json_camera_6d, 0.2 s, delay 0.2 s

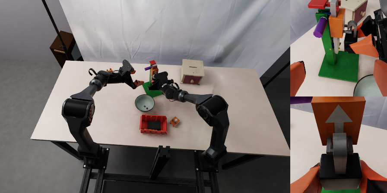R 70 -100 1025, -33 -39 86, 93 -30 22, 44. L -46 -113 940, 73 -10 68, 52 72 -46, 90. Camera 943, 2 -54 -84
{"right": {"position": [0.070, -0.100, 1.025], "rotation": [-0.168, -0.871, -0.461, 0.928, -0.298, 0.225], "gripper": 0.044}, "left": {"position": [-0.046, -0.113, 0.940], "rotation": [0.442, -0.689, -0.575, 0.523, 0.718, -0.459], "gripper": 0.090}}

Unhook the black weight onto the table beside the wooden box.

{"right": {"position": [0.070, -0.105, 1.021], "rotation": [-0.165, -0.861, -0.481, 0.928, -0.301, 0.221], "gripper": 0.000}, "left": {"position": [-0.046, -0.113, 0.941], "rotation": [0.443, -0.689, -0.574, 0.523, 0.718, -0.459], "gripper": 0.090}}
